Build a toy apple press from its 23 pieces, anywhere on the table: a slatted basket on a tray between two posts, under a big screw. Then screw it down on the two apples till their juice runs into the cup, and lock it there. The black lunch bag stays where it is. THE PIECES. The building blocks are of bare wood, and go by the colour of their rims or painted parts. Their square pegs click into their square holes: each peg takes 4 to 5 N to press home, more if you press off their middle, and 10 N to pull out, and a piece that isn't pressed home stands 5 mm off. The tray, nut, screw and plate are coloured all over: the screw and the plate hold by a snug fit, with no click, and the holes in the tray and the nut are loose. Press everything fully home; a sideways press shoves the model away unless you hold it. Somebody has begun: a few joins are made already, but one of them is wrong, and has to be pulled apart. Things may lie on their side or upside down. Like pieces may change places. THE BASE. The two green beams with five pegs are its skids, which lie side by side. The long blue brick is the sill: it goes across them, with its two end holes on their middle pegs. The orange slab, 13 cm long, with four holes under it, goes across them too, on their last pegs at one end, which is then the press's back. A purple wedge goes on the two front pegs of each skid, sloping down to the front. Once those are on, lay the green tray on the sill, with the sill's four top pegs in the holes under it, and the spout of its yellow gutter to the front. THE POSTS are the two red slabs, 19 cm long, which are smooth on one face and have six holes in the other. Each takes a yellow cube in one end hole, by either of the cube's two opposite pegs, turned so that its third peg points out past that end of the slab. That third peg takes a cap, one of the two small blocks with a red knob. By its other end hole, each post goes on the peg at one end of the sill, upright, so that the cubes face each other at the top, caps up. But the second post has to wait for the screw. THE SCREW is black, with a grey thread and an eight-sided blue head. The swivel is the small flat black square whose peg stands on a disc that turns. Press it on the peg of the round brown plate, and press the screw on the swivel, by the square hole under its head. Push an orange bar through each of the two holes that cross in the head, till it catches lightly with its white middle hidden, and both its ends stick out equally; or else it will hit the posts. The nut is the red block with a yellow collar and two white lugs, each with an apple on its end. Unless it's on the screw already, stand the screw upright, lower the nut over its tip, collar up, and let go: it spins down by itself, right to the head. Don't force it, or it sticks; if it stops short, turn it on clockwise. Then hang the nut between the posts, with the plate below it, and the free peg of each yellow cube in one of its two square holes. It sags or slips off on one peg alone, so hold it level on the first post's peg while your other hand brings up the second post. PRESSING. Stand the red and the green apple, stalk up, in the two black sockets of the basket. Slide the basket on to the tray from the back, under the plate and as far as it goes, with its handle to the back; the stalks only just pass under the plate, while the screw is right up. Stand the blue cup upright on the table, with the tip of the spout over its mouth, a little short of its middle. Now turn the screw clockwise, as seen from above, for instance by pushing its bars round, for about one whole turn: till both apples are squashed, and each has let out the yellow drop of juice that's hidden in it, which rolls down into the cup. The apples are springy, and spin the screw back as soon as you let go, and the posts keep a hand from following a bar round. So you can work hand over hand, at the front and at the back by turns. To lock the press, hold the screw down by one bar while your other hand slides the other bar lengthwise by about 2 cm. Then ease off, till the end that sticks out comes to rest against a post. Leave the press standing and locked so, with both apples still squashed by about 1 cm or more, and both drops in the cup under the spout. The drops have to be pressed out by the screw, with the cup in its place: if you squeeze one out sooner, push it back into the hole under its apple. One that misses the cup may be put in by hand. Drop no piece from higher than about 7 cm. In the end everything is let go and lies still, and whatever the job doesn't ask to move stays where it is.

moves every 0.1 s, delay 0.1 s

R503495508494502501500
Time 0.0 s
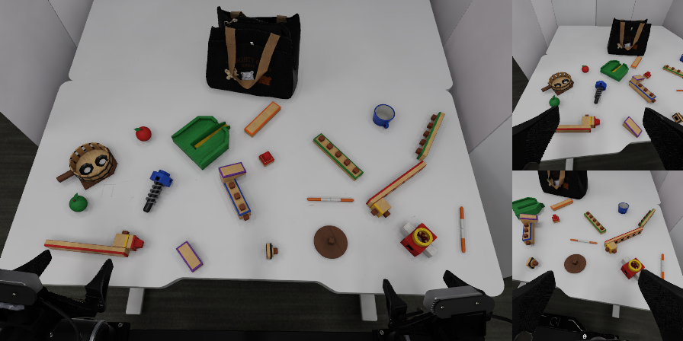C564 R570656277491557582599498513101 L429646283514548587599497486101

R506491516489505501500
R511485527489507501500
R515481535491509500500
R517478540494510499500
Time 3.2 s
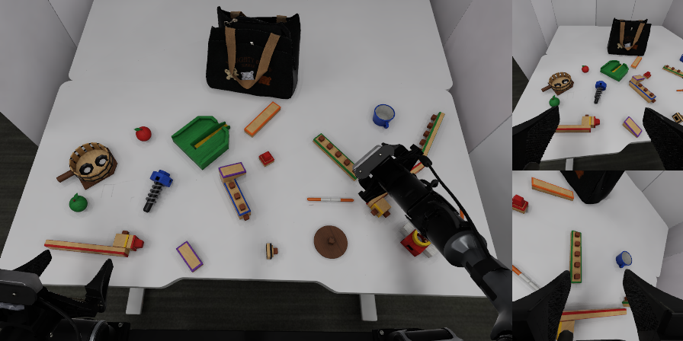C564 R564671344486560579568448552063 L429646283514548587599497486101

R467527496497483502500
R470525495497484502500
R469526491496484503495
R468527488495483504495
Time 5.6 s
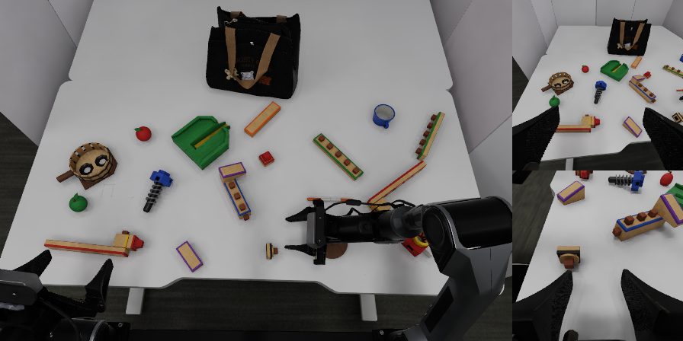C564 R520703309418556509504490599059 L429646283514548587599497486101

R495502481494496505500
R496501483494496504500
R496501485495496504500
R496501485495496503500
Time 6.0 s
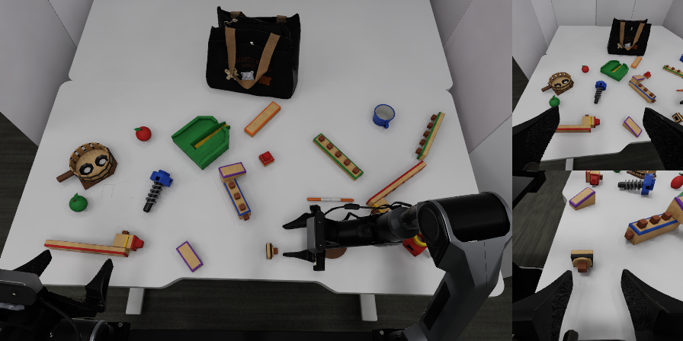C564 R518704305415553503501495600059 L429646283514548587599497486101

R496501485495496503500
R497501487496497503500
R498500490496498503500
R498500492497499502500
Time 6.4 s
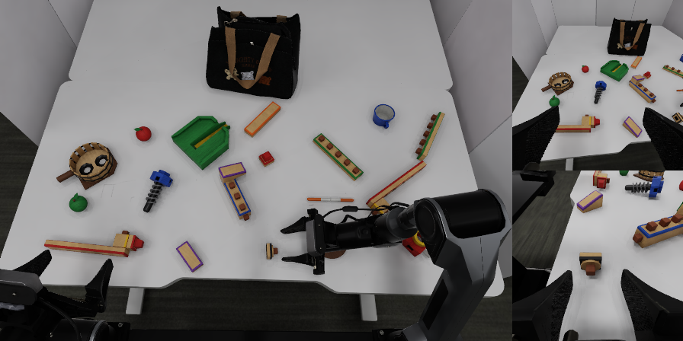C564 R517704303414551499498497600059 L429646283514548587599497486101

R499500494497499501500
R499501494
R499501494
R499500495
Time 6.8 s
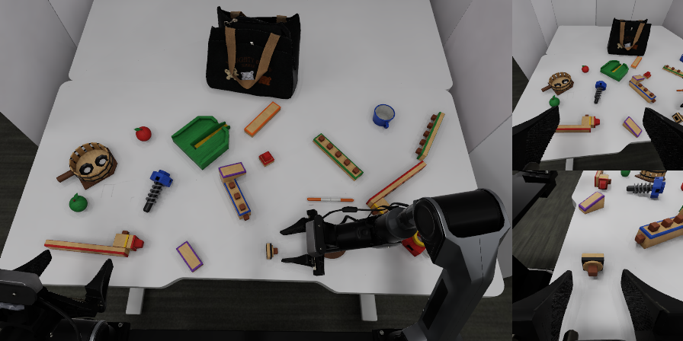C564 R517704302414551498497498600059 L429646283514548587599497486101

R500500495
R500501496
R500501496
R500500495
R499500495
R499501496
R500500496
R500500496
R500501496
R500501496
R500500496
R499500496
R499500495
R500500496
R500501496
R500500496
R499500496
R499501496
R500500496
R494504495
R489507494
R487509494
R491507497
R492506499
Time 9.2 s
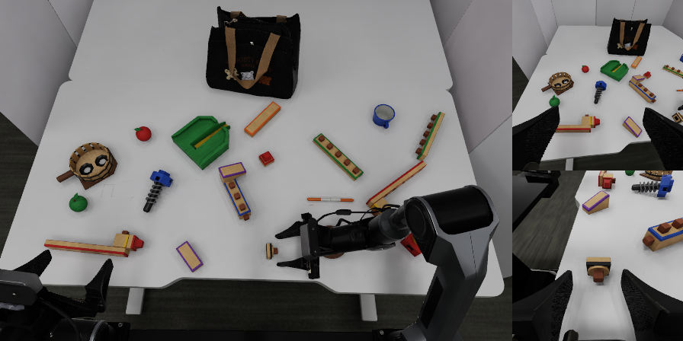C564 R514706300414551496495500600059 L429646283514548587599497486101

R493505499
R492505499
R492505500
R492506500
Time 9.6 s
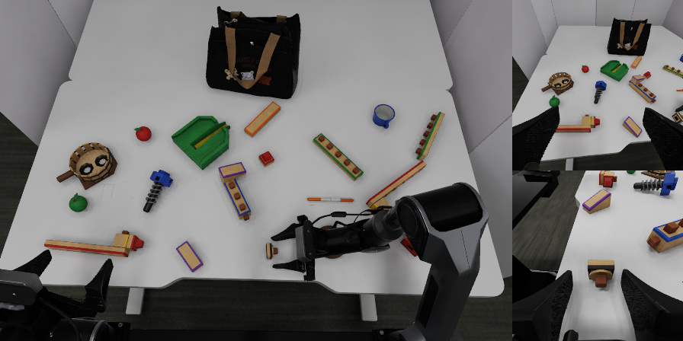C564 R511707299414551496496500600059 L429646283514548587599497486101

R492505501
R494504501
R497502501
R499501501499501501494
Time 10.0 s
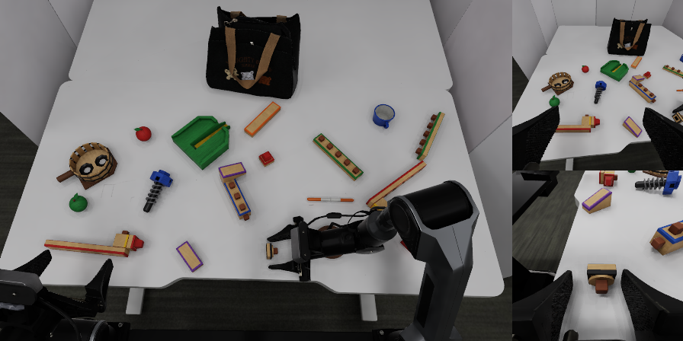C564 R509709299414551496496500600059 L429646283514548587599497486101

R499501501499501501494
R499501501499501501489
R499500501499501501491
R499500501500501501495
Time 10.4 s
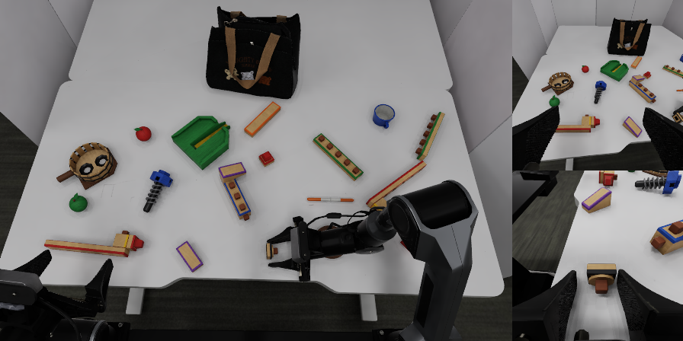C564 R509709299414551496496500600049 L429646283514548587599497486101

hold
hold
hold
R499500499499500501494
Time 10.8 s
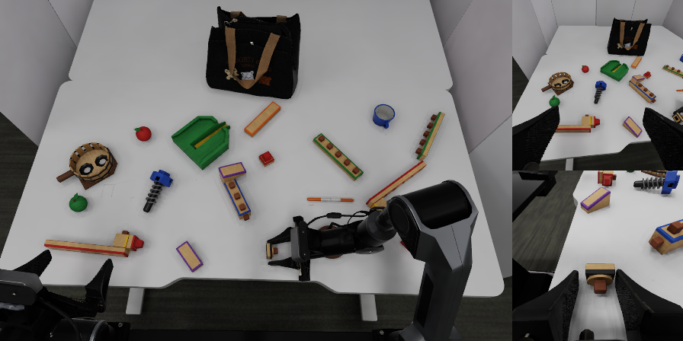C564 R509709300414551497497500600044 L429646283514548587599497486101

R499500499499500501494
R499500499499500501489
R499500499499500501489
R499500500499500501489
